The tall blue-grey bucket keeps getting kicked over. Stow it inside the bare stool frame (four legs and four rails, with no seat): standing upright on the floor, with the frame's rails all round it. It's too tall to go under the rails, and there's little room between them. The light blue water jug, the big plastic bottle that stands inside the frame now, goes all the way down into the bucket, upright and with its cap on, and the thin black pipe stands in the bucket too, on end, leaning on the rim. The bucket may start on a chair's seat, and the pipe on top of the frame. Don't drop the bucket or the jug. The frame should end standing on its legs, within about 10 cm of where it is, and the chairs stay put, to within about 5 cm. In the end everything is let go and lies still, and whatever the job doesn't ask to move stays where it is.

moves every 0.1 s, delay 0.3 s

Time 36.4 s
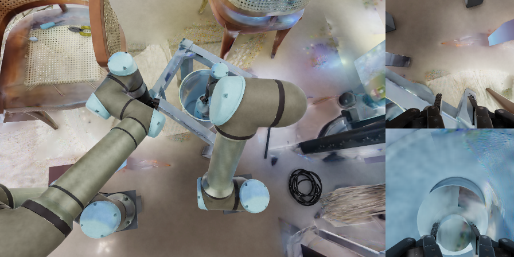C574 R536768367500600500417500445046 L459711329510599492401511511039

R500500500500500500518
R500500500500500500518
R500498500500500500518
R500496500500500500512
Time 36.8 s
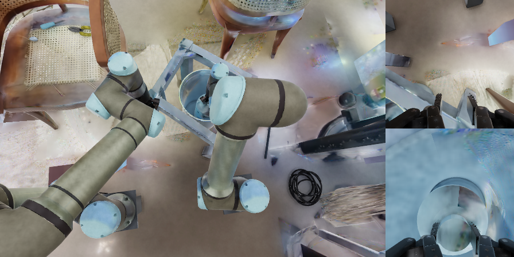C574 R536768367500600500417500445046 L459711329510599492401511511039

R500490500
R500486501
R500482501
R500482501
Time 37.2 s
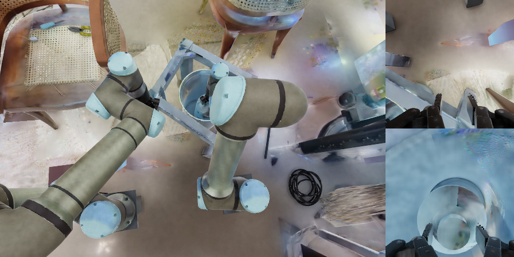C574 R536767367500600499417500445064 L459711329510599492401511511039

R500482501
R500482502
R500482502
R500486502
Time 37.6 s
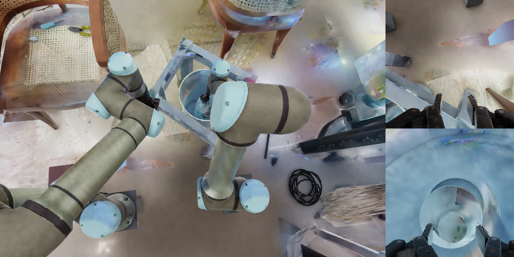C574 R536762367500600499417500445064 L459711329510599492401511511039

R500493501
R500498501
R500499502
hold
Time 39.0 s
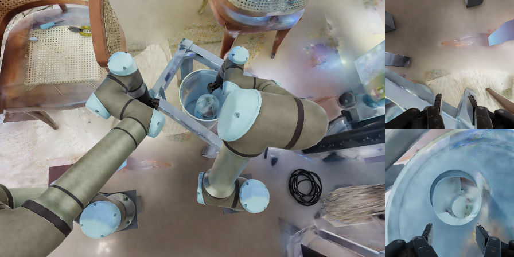C574 R546738379479598504409482463064 L459711329510599492401511511039

R522462509503509508500
R505490502501502502500
hold
hold
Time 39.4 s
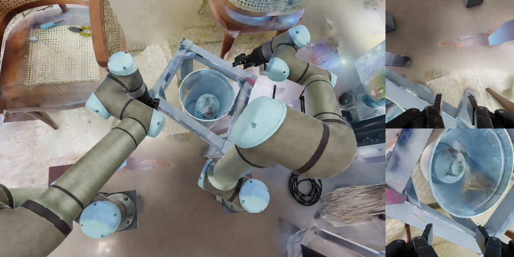C574 R563709389458589519409461484064 L459711329510599492401511511039

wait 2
R502501501
R509506506498501500500
R521512513495502499500
R534521519491504497500
R545528523488504496500
R553537526486505496500
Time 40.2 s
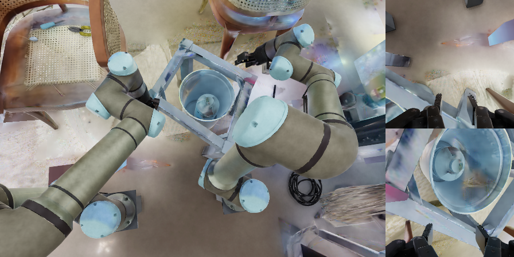C574 R565709390458589519410460485064 L459711329510599492401511511039

R561545527484505496500
R567553526483506495500
R572561522481505495500
R574569518480505494500
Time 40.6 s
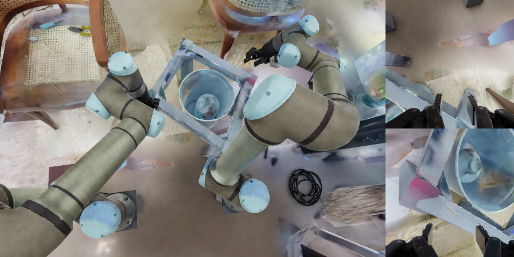C574 R584721400463593506407463497064 L459711329510599492401511511039

R575576512479504494500
R573581505479504494500
R571584496479504495500
R567586488479503495500
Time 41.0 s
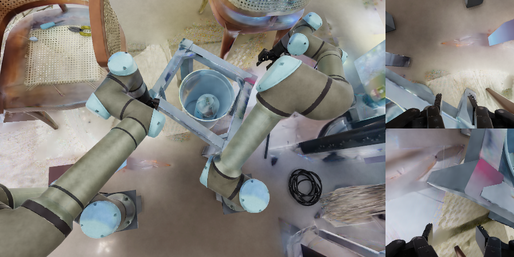C574 R610745408470594485405472511064 L459711329510599492401511511039

R562586481479502495500
R555585475480501495500
R548581470481501495500
R541576466483500495500
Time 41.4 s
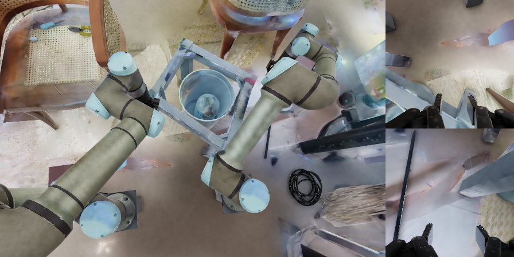C574 R635775405476589461404483520064 L459711329510599492401511511039

R534569464484499496500
R527561464486499497500
R521551467488499498500
R515541471490500498500
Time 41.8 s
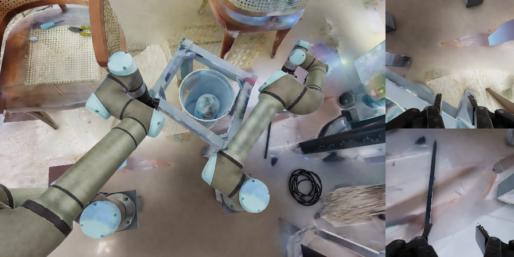C574 R649800396481581444403493523064 L459711329510599492401511511039

R511531477493500499500
R506520485496500499500
R503509493
R501503498
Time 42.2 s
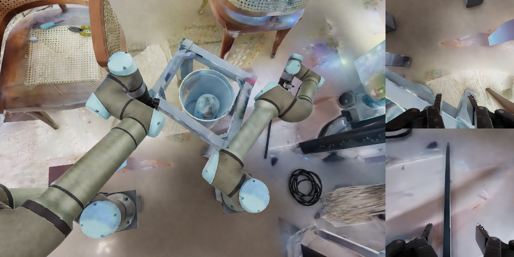C574 R656817385484572433403499523064 L459711329510599492401511511039

hold
R500502499
R500502498
R500502499
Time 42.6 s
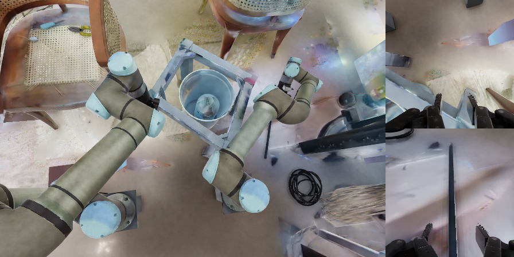C574 R658820382484571431403500522064 L459711329510599492401511511039

hold
hold
hold
hold
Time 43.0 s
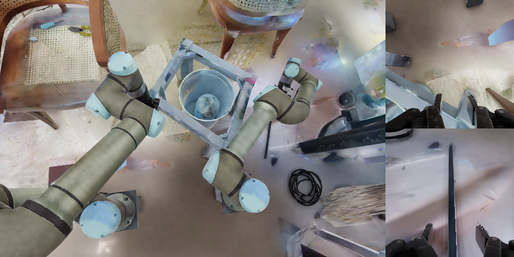C574 R657821382484571431403500522064 L459711329510599492401511511039

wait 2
R499503496500500500478
R498506494500500500478
R498506493500500500480
R500503496
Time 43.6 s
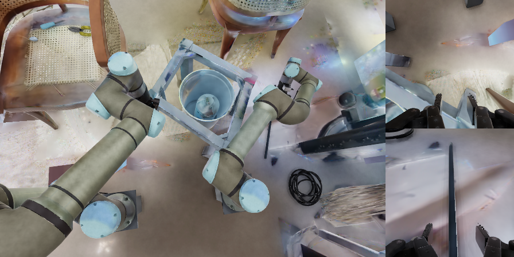C574 R657821382484571431403500522062 L459711329510599492401511511039

R500503495
R500503496
R500502497
R500501498
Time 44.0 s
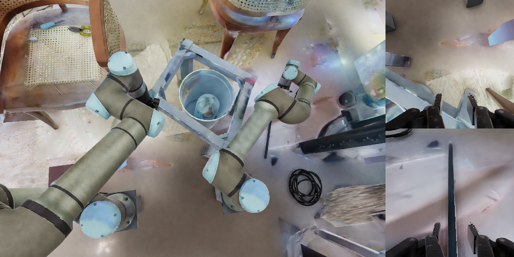C574 R657824379484571431403500523042 L459711329510599492401511511039

R500501498
R500501498
R501501499
R501500499
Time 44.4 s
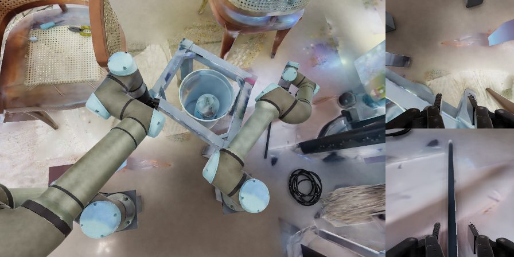C574 R656825377484571431403500523042 L459711329510599492401511511039

R501500499
R500501498
hold
R501499500
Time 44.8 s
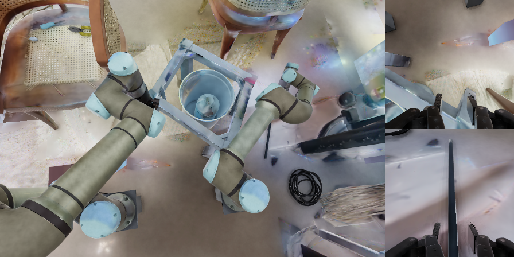C574 R656826376484571431403500523042 L459711329510599492401511511039

R501499500
R501500499
R501500499
R500500500
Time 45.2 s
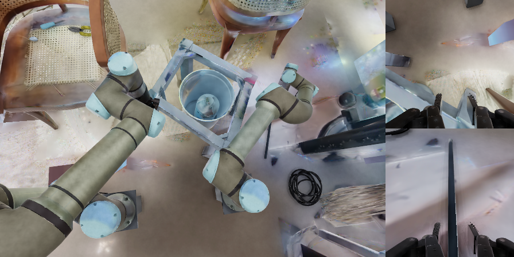C574 R656827376484571431403500523042 L459711329510599492401511511039

R500499500
R500499500
R500500499
hold
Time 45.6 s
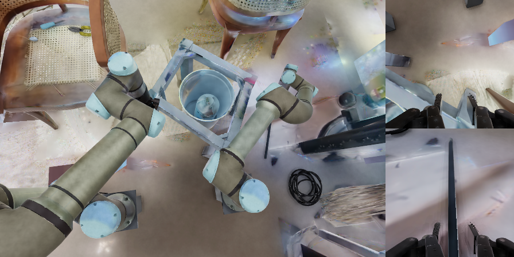C574 R656828375484571431403500523042 L459711329510599492401511511039

hold
R502498501
R501498501
R501498501
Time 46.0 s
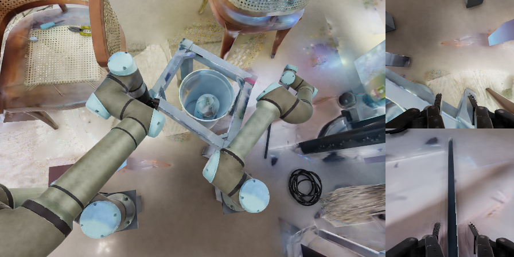C574 R655829374484571431403500523042 L459711329510599492401511511039

hold
hold
R500500501500500500460
R500500501500500500460
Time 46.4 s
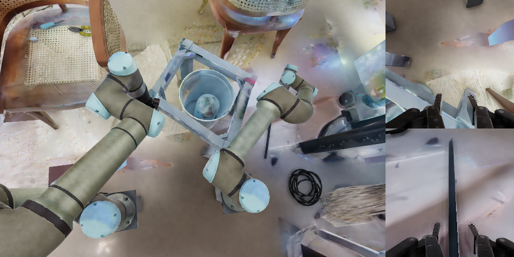C574 R656828374484571431403500523042 L459711329510599492401511511039

R500500500500500500460
R499502499500500500476
R499502499499500500485
R499502499499500500486
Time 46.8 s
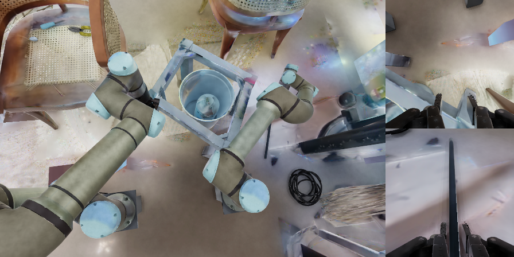C574 R656828375484571431403500523020 L459711329510599492401511511039

R499502499499500500486
R499502499
R499502499
R499502499
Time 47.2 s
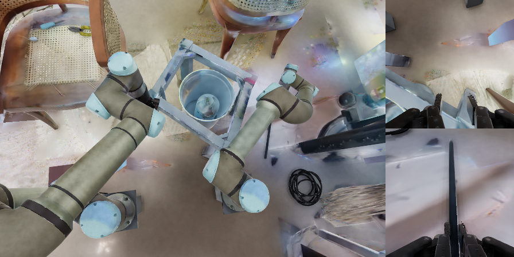C574 R656828375484571431403500523015 L459711329510599492401511511039

R499502499
R499502499
R499502499
R499502499
R499502499
R499502499
R499502499
R499502499
R499502499
R499502499
R499502499
R499502499
R499502499
R499502499
R497496500500500502490
R491478504501498506490
R481450510502497512490
R473419516503495517490
R461395517504494522490
R450377514506493526490
R439362509508493528490
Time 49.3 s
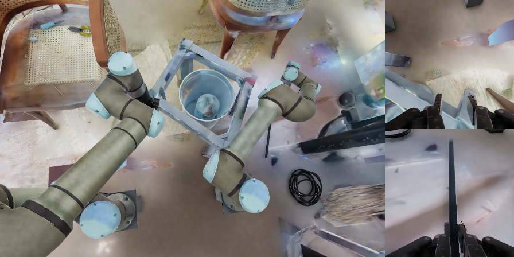C574 R650813377478569432403488519015 L459711329510599492401511511039

R430354502509493529490
R453404499506496519490
R449404494506496519490
R440395487507497521490
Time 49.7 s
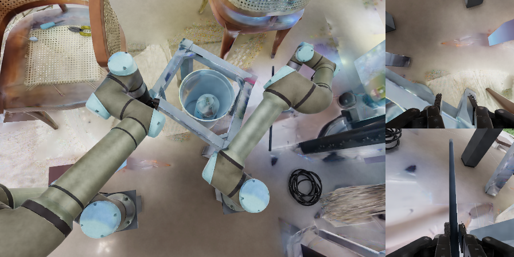C574 R630766381460564435412454508015 L459711329510599492401511511039

R447406487506497518490
R448413484507498517490
R443412479507497517490
R426389470510497522490
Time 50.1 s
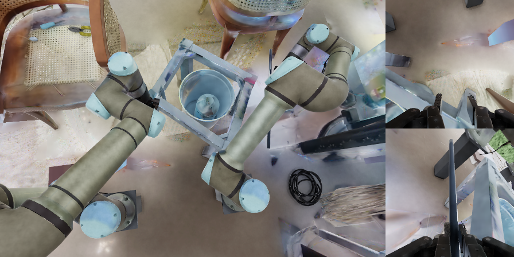C574 R612734378449559437424435501015 L459711329510599492401511511039

R437410472509498518490
R452434477507500514490
R469459485504500508490
R487482494501500503490
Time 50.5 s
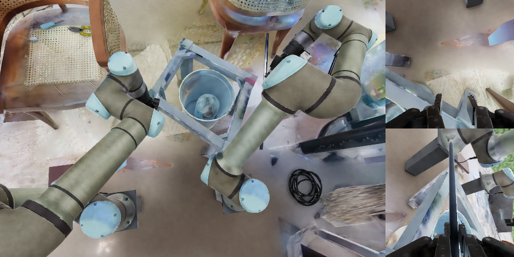C574 R588697368437551442443418491015 L459711329510599492401511511039

R497494498
R500498500
hold
hold
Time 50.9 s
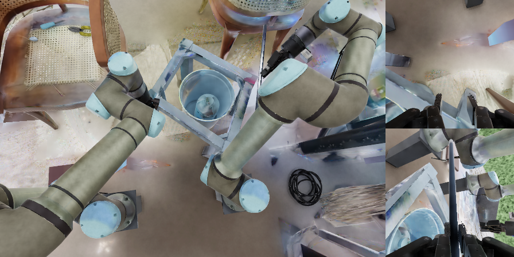C574 R580687364433548443449415488015 L459711329510599492401511511039

R492496503504499501490
R471486509516496502490
R441471516532491503490
R414455518547486505490
R395443514556480507490
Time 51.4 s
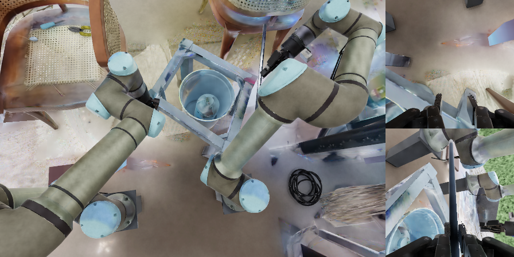C574 R577686365433551445450415482015 L459711329510599492401511511039

R386433504562475509490
R386429492561472510490
R397431481556473510490
R417442476545477508490
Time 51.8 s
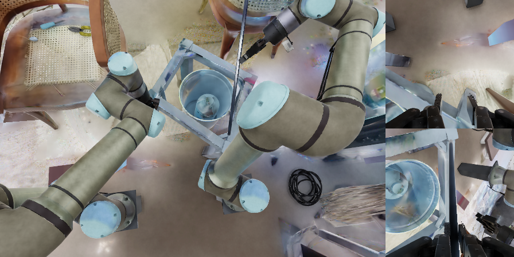C574 R548670370437571468463437431015 L459711329510599492401511511039

R447461479530485505490
R476482489514493502490
R494496497503498500490
hold
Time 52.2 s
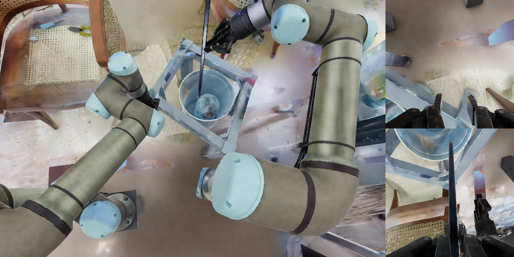C574 R513647364434575498496493400015 L459711329510599492401511511039

hold
hold
hold
R501503503
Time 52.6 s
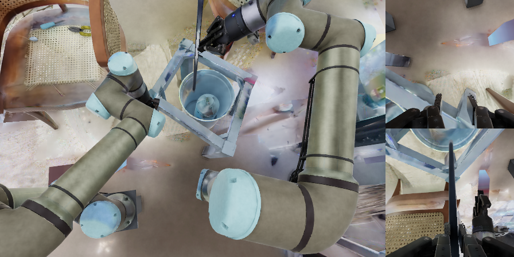C574 R509645362433575500500500400015 L459711329510599492401511511039

R501513508
R501528515
R501545520
R500559523500500499490
R499570524
R498579522500500498490
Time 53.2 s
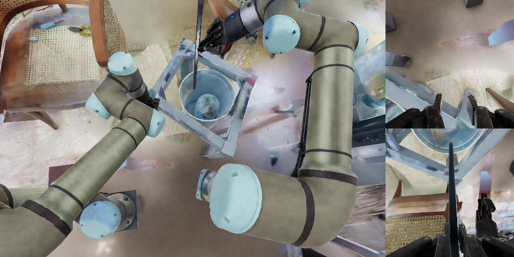C574 R510651365433575500500500400015 L459711329510599492401511511039

R496586518499500498490
R494590512
R492591506499500498490
R492589499
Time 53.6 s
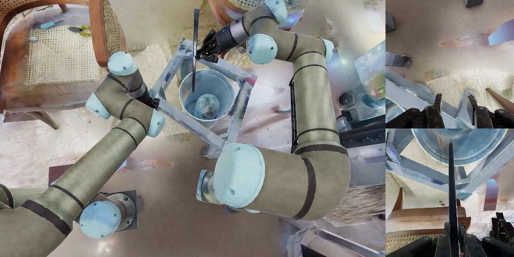C574 R509676374435576501500501400015 L459711329510599492401511511039

R491584492500500498490
R491577487
R490568483500500498490
R491558482
